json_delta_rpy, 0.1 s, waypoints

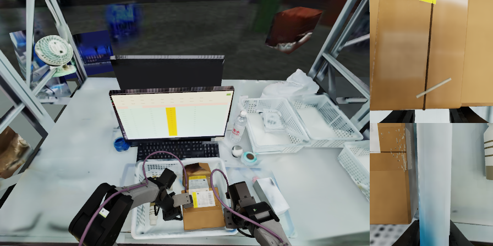R 164 -195 103, 25 2 -97, 5 -100 -1, 18. L 199 15 25, -18 -49 -85, -94 -17 29, 27. Camera -55 -6 880, 68 0 -73, -1 -100 0

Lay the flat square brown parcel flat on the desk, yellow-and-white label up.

{"right": {"position": {"x": 1.6, "y": -2.3, "z": -0.5}, "rotation": {"roll": -0.7, "pitch": -0.9, "yaw": 0.2}, "grip": 0.00}, "left": {"position": {"x": -5.4, "y": -8.9, "z": 3.6}, "rotation": {"roll": -0.3, "pitch": 6.2, "yaw": 2.4}, "grip": 0.17}}
